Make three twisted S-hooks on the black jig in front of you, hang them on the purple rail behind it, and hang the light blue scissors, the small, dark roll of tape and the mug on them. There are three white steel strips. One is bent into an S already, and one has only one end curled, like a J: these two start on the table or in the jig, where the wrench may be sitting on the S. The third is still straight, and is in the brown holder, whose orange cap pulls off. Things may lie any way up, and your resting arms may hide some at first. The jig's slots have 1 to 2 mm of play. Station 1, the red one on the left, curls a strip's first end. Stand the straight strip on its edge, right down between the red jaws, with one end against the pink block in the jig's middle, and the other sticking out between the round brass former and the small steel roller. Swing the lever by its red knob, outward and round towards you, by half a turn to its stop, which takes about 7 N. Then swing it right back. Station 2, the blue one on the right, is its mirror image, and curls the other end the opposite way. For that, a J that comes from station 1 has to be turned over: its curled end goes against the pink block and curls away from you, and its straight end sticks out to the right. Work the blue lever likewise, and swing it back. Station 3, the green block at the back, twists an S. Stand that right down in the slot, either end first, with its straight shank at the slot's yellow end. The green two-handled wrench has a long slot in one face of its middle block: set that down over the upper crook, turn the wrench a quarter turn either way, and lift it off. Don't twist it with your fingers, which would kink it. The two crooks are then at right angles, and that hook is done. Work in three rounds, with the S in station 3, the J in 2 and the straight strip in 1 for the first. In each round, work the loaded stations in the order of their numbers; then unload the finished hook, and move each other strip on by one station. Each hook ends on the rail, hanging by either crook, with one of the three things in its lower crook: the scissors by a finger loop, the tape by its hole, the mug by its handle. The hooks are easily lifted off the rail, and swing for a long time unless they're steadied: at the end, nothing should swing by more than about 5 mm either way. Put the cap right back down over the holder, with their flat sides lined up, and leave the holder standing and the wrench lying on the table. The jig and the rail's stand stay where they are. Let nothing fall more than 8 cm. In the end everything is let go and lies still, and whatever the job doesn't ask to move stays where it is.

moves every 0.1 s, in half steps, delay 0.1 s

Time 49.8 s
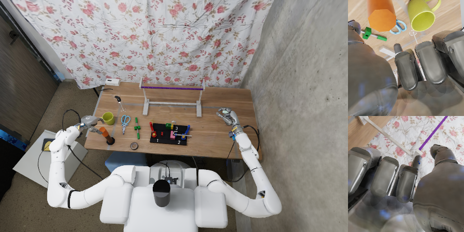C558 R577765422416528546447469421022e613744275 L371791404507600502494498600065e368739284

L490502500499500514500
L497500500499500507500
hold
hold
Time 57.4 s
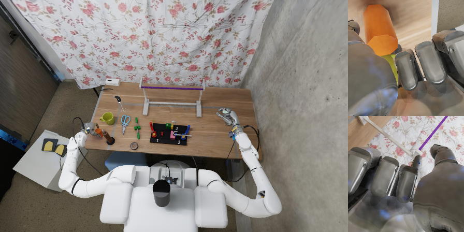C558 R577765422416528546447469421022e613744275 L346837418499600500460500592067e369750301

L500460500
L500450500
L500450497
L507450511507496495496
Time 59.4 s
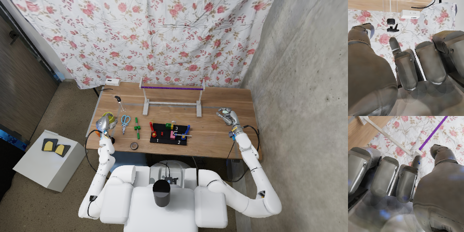C558 R577765422416528546447469421022e613744275 L392791424516577562426468560029e391772273

L561492475507496495495
L576496469508498493500
L556502476504500495500
L551508469
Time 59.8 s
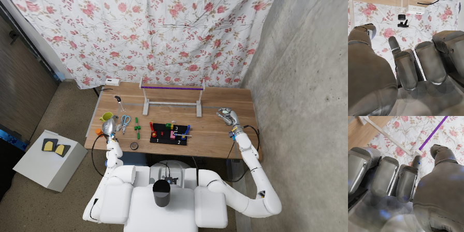C558 R577765422416528546447469421022e613744275 L403789419517573567424466556024e396774269

L554508459
L565512452
L546514465
L538520459498500496500
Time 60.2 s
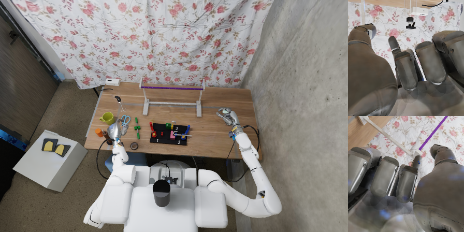C558 R577765422416528546447469421022e613744275 L413790412517572567424466556024e400773263

L534524445501498496500
L538530440
L510518456510496485500
L483500471520490475500
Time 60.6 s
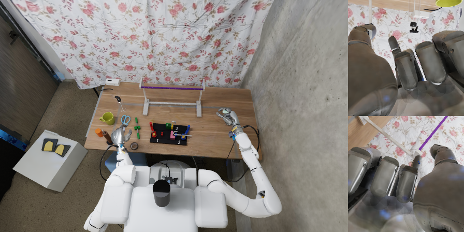C558 R577765422416528546447469421022e613744275 L419792404519569569422467554024e404769256

L443502475523486475500
L428502478523488475500
L441506484514490486500
L442508486512492489500
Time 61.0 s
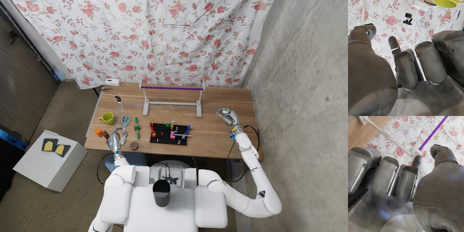C558 R577765422416528546447469421022e613744275 L411791399525553581414475544024e410767250

L435506488515492484500
L422508488515490484500
L424508493515490484500
L423506494517492485500
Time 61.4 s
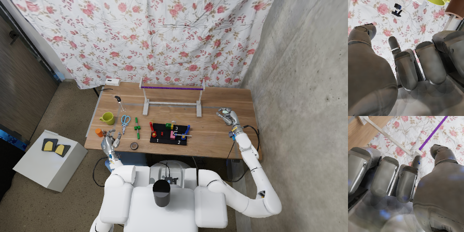C558 R577765422416528546447469421022e613744275 L398792397526541587409481536024e411767250

L423508494518492484500
L448506497510494490500
L452508499512492489500
L446506500517492485500e516530525
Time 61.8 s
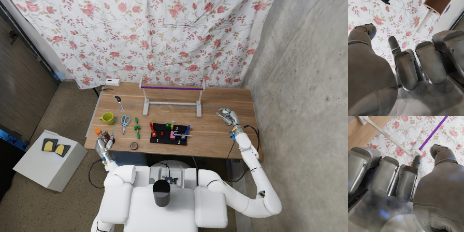C558 R577765422416528546447469421022e613744275 L386794396526529592406487530024e412770253

L440512501515492484500
L458508502510494490500
L468508505510496490500
L472508506512496489500
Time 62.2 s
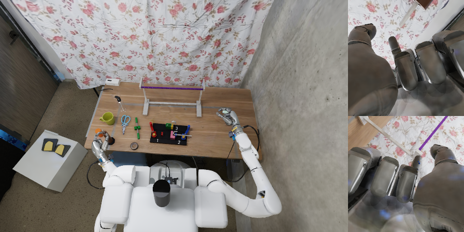C558 R577765422416528546447469421022e613744275 L376795395524518595403494525024e413775257

L475508506510494490500
L481506505509496492500e516522521
L485506506508496491500
L483504505506496492500
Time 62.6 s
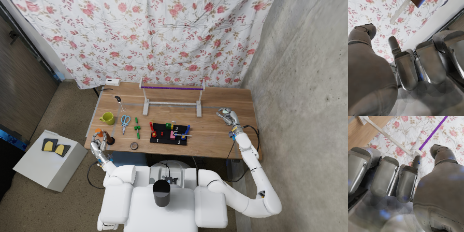C558 R577765422416528546447469421022e613744275 L372797396522510597403498522024e415779261

L488504506509496492500
L489508507510496490500
L492510509510496490500
L497506507507498495500
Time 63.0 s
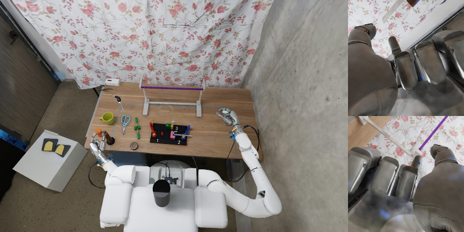C558 R577765422416528546447469421022e613744275 L369798397520503598402503520024e416782264

L499502504
hold
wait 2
L503504505500494497500
L505508509500486497500
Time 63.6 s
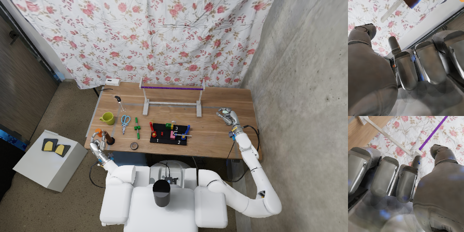C558 R577765422416528546447469421022e613744275 L369799397518501598402504518024e418784266

L510510516500480497500
L511510519500476497500
L511512522503482497500e571532539
L509510520503490497500e568528540
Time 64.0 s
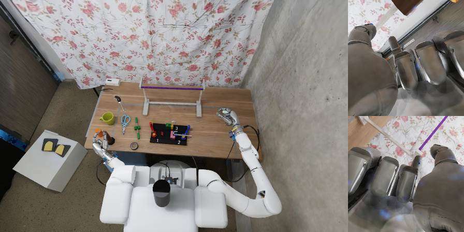C558 R577765422416528546447469421022e613744275 L370802400505502600400505505024e424787270

L497512513503490497500
L496508512501494498500
L498510512
L500510513e521508519
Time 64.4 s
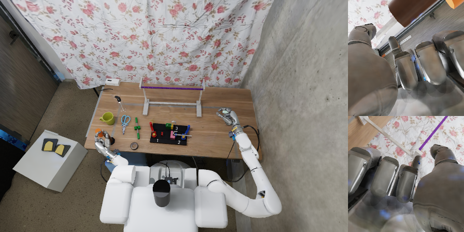C558 R577765422416528546447469421022e613744275 L370804402500501600400506500024e433791275

L500510513e524510522
L498508509
L496504505500498500476
L499502502500500500476
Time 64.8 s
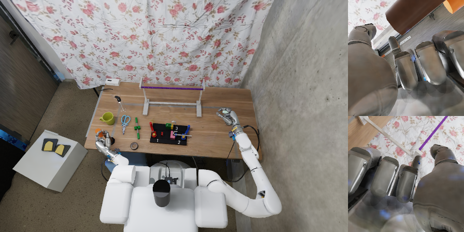C558 R577765422416528546447469421022e613744275 L371806404500501600400506500013e435792278

hold
hold
hold
hold
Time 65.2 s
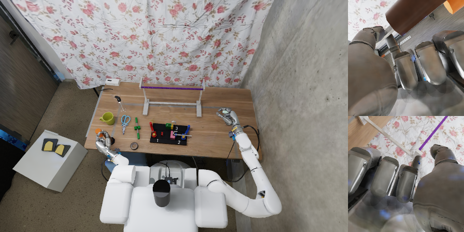C558 R577765422416528546447469421022e613744275 L371806404500501600400506500002e435792279

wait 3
L500484500
L500470500
L501436498
L500414497
L501398496
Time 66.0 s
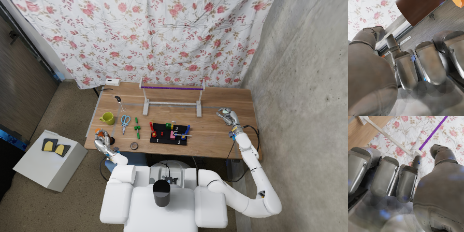C558 R577765422416528546447469421022e613744275 L370798405500502600400507500002e436791276

L500500500
L500500500500500500500
L501522496
L503512497
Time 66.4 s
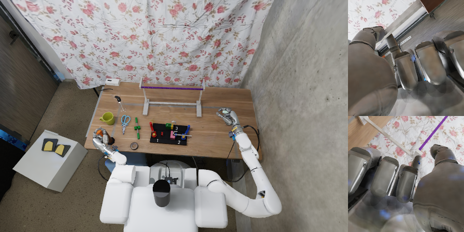C558 R577765422416528546447469421022e613744275 L369795406500504600400507499002e436791275

L503504500
L503496500
L503496500
L502496501
L502496501
L503496500500508500500
L504498498498518499500
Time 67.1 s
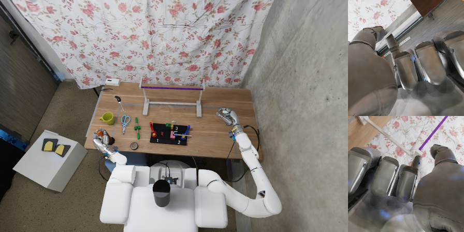C558 R577765422416528546447469421022e613744275 L370797405501504600400508500002e435790275

L501500496496522499500
L498502493496522499500
L499490494497524500500
L499482494496526502500
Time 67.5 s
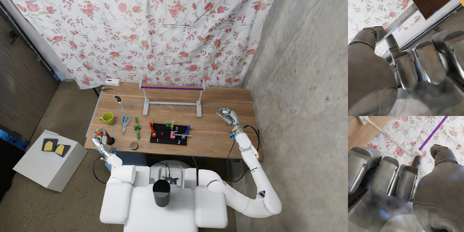C558 R577765422416528546447469421022e613744275 L370797405516505599402510515002e430788270

L498470496497528503500
L498462496500528503500
L497446497500524503500
L497432497497518503500
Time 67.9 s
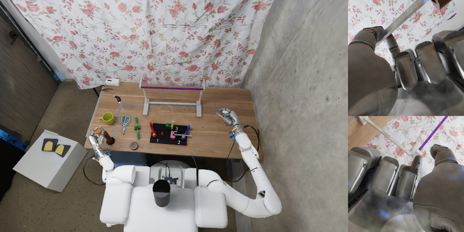C558 R577765422416528546447469421022e613744275 L371790405535505594407511534002e420784266

L498416496499516504500
L500410497500514503500
L500410497500514503500
L501408498500514503500e455464479
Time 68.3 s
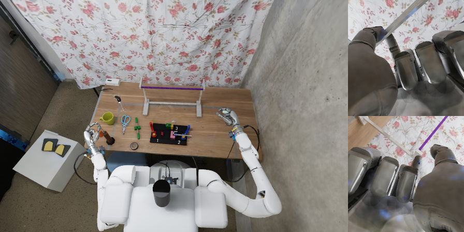C558 R577765422416528546447469421022e613744275 L370775405545505589411511544002e413778261

L508428499494514513500
L520450501488516524500
L534474502486518530500
L547486502484518533500
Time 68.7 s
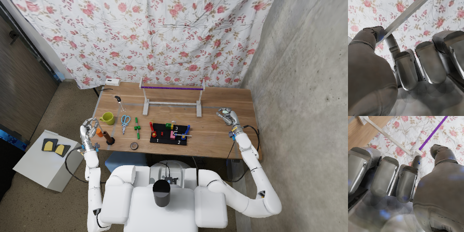C558 R577765422416528546447469421022e613744275 L373762405553514584415504553002e405771258

L562502503485518531500
L570512505486518530500
L553514504489512520500
L553516504489512517500
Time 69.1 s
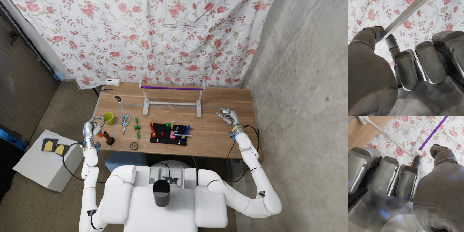C558 R577765422416528546447469421022e613744275 L385762407557533575422492562002e399765256

L563524505489512520500
L573526505488514521500
L573528505489512520500
L572530507491512518500
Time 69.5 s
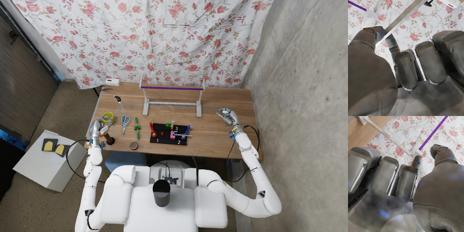C558 R577765422416528546447469421022e613744275 L397767408556547568429486569002e395762255

L573532505492512517500
L552522503493508512500
L552522503494508511500
L557530505492510514500
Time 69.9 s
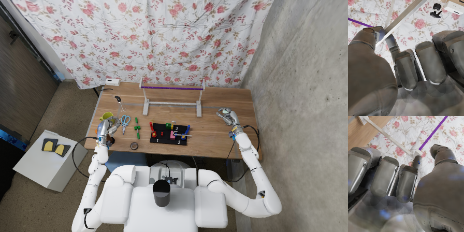C558 R577765422416528546447469421022e613744275 L408772409555557562435482574002e392760257

L570536505490510515500
L552524503494508511500
L554522503495508509500
L556532507493508515500
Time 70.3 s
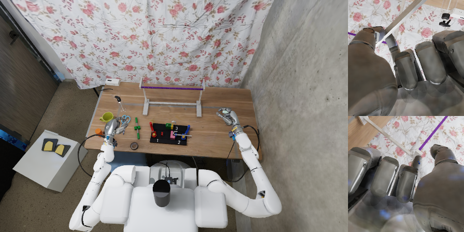C558 R577765422416528546447469421022e613744275 L419778410552565556441480578002e389759260

L570534505493512515500
L552520503495508509500e488510524
L550524505495508509500e490512528
L558530508493508512500
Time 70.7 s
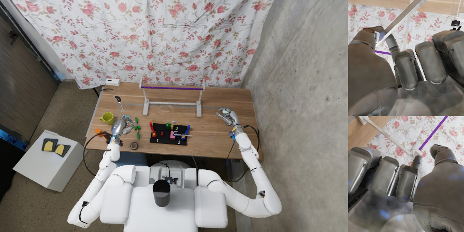C558 R577765422416528546447469421022e613744275 L429784411548572550447478582002e385760265

L569536507492510514500
L553522504495508509500
L553524504495508509500
L557532505493510515500
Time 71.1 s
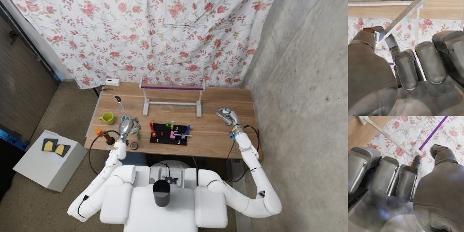C558 R577765422416528546447469421022e613744275 L439790412544578544453478586002e382762273

L570536505493512515500
L552522506497508510500
L552524506494508511500
L556532507493510515500
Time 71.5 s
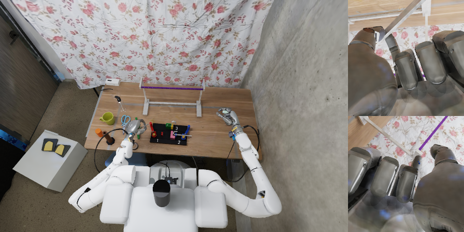C558 R577765422416528546447469421022e613744275 L450797412539584538460478589002e379764285

L568536508495512516500
L549524509497508510500
L548526508494508511500
L551534510493510515500
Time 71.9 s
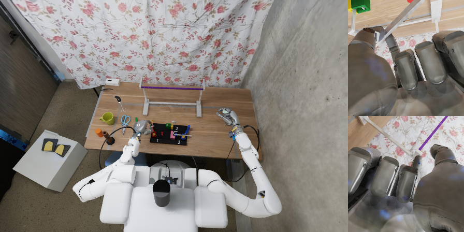C558 R577765422416528546447469421022e613744275 L460804413533589532467479592002e379768298

L564540510493512515500
L545526511497508510500
L547528509496508512500
L548538511493510518500
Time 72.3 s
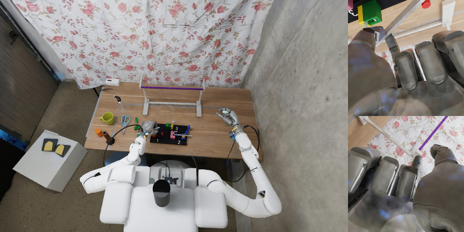C558 R577765422416528546447469421022e613744275 L469811414525593526475480595002e382773309

L561546508489512520500
L541528510494508513500
L541530510494508513500
L542544511491512521500
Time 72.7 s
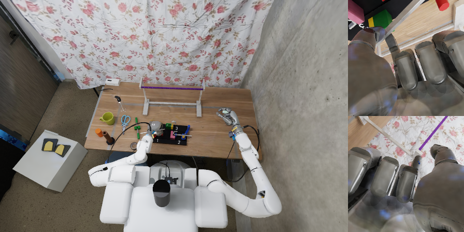C558 R577765422416528546447469421022e613744275 L478819415515597519484483597002e389779319

L546544506489512520500
L535536510492512519500
L527534509492512519500
L519530508493510518500
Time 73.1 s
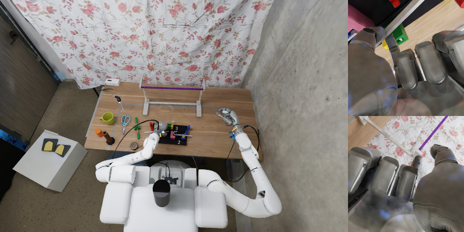C558 R577765422416528546447469421022e613744275 L485828415502599511494489599002e396782328

L512516510497506510500
L505514507
L500518503
L500520500
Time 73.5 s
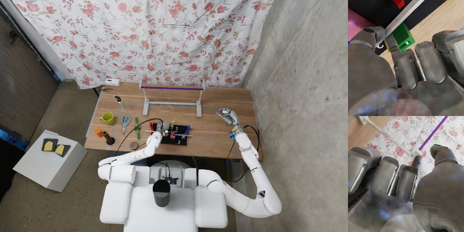C558 R577765422416528546447469421022e613744275 L488832417496599509499491600002e399783332

L500520497499500502500
L500518497
L501518498
L500518500
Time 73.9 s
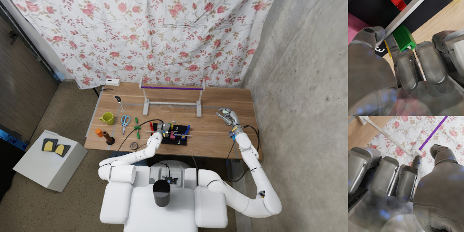C558 R577765422416528546447469421022e613744275 L488835417496599509499491600002e399783331

L498514499
L498508499
hold
hold
